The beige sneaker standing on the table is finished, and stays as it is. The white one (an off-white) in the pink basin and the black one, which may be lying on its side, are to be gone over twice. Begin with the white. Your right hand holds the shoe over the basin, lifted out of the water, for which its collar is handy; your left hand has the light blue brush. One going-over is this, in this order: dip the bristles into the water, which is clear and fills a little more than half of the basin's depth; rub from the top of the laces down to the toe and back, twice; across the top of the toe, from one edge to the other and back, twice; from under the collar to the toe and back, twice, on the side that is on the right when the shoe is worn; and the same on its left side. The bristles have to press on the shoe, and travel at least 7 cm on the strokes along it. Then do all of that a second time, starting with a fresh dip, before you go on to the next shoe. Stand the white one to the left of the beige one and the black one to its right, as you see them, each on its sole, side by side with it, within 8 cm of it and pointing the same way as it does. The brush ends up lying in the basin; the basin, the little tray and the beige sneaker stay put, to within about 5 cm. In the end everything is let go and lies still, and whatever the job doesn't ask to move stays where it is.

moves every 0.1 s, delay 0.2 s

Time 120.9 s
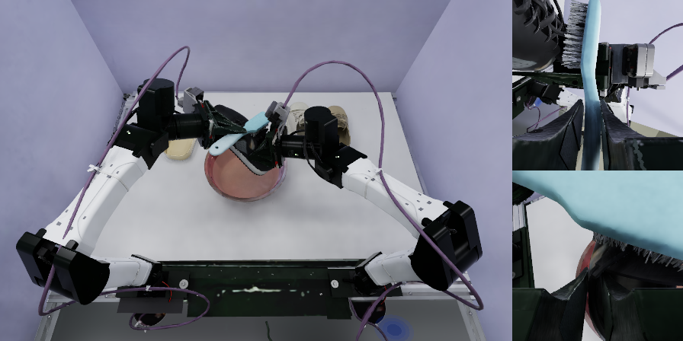C560 R492648353406524525530524592011 L489625354588530536524405521016

L441510530519486513490
L452506522513488510490
L484505504500494502490
L505506492490497496490
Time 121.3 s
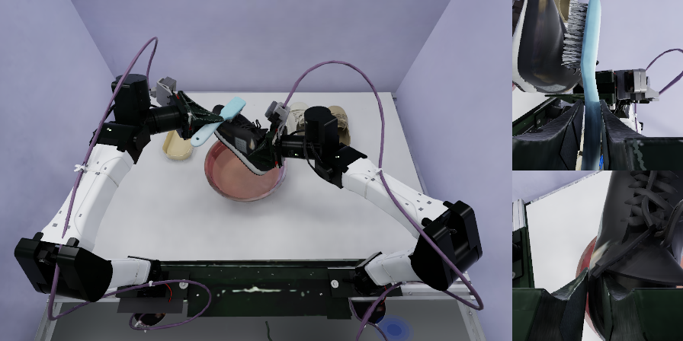C560 R492648353406524525530524592011 L474626364580530552528405511016

L530506480479502491490
L549505470471506487490
L552508466479511493490
L542512471490512499490
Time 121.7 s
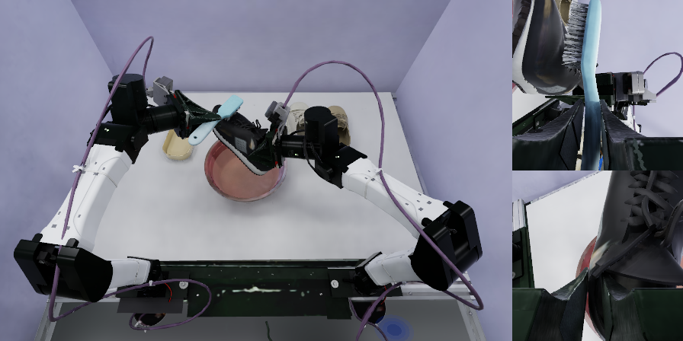C560 R492648353406524525530524592011 L476625363581530550526404515016

R500499500501500499491 L520506486498506501490
L506498497501502501490
R500503501504500498491 L494491508506498502490
R501506502507499497491 L489485514510496502490
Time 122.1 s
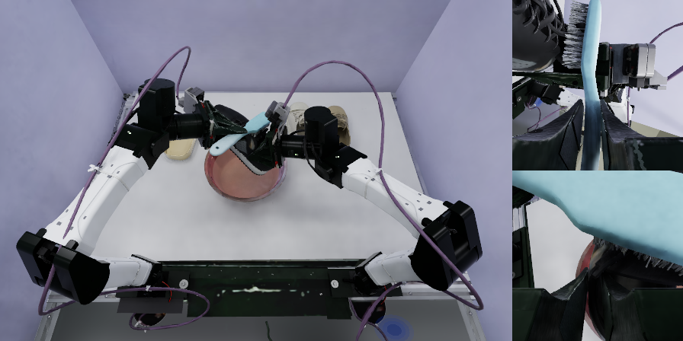C560 R492648353406524525530524592011 L490625353588530536524405520016

R501509504512498495491 L480484528512492505490
R501513505516496493491 L473487541513488508490
R501509505518496493491 L469493549510486510490
R501505505519496494491 L468502549507486512490
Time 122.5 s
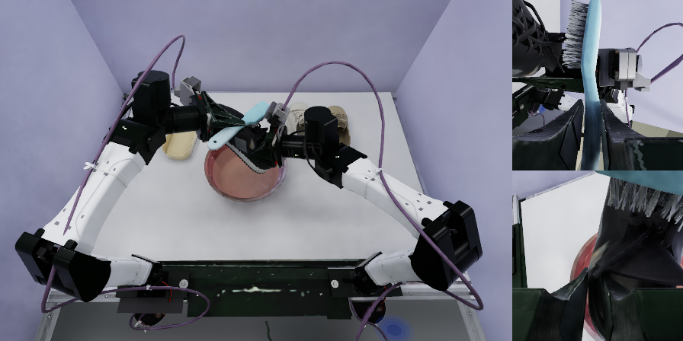C560 R492648353406524525529517594011 L488619357588526540524404510016

R501502504514497495491 L473510536502489510490
R501499503511498497491 L479514524499492508490
R500499502506499498491 L484519512496494506490
R500499501503500499491 L487520506494495505490
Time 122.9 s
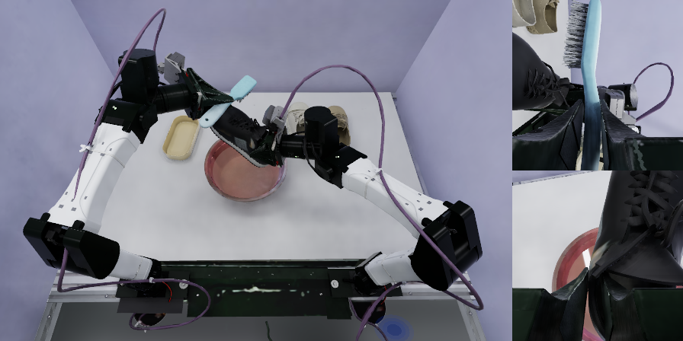C560 R492648355406524525525500597011 L481616371581528552530405503016

L487523505493495504490
L486528506491494504490
R499499495487503503491 L485525493493494503490
R497499491473507507491 L484523480493495503490
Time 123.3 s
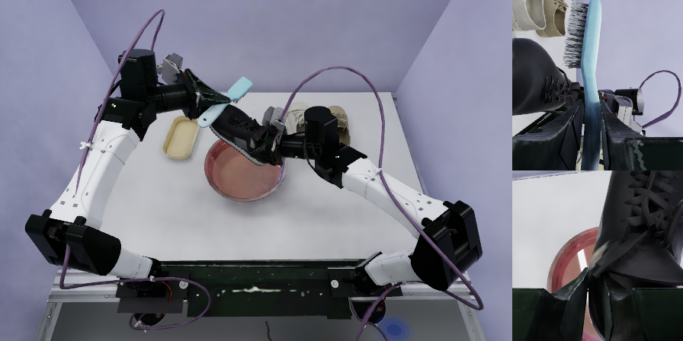C560 R493648355406524525525496597011 L479618372579530552533406505016

R496497487458510511491 L477525460495494502490
R495495484448512514491 L469517444499492502490
R495495487456511512491 L466517448500490501490
R496495490467508509491 L468518462499490501490
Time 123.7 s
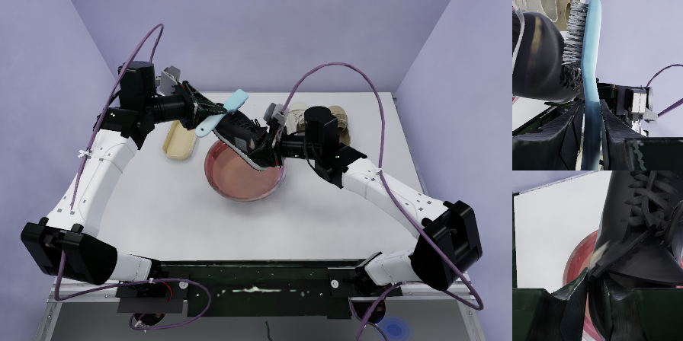C560 R492648353406524525529517594011 L476625366578535553534407511016

R499498498494502501491 L486519496495494502490
R501501504516497496491 L502524522490499503490
R503502510535493490491 L517517545490502503490
R504502514547490487491 L524506557493504502490
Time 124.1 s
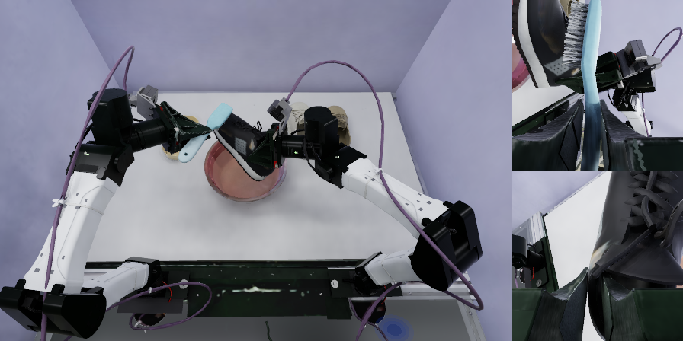C560 R491648351406524525533542585011 L469624354575531559533406508016

R503499511541490490491 L519497547497502502490
R500496507532491493490 L510492533500500501490
R497494498505497501490 L499494503501498501490
R495494491484502507490 L493496481501497501490
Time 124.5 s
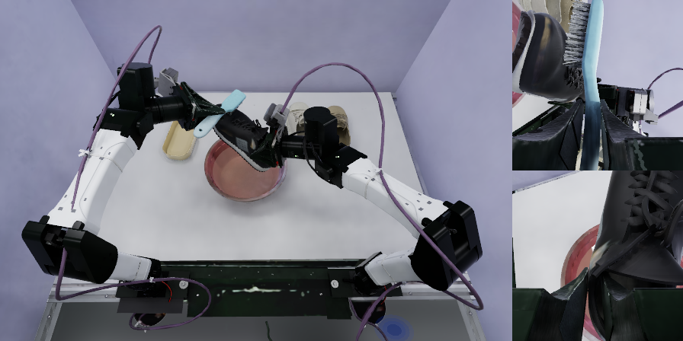C560 R493649355407526527530509595011 L476626371577535553534407513016

R494493485464507512490 L483504458501495501490
R493492481451509515490 L474511441500493501490
R493493483458508513490 L471517447499492502490
R495494487469505510490 L470520463498490502490
